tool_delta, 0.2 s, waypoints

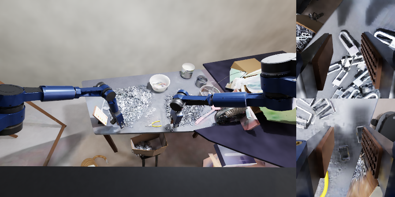R 183 837 443, 0 100 0, 25 0 -97, 29. L -196 832 434, 0 100 0, -71 0 71, 29. Base. Camera 890, 0 77 64, 100 0 0

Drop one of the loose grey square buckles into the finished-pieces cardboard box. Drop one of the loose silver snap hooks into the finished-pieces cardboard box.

R500501504500501498501 L500500504500500493499 B500500500
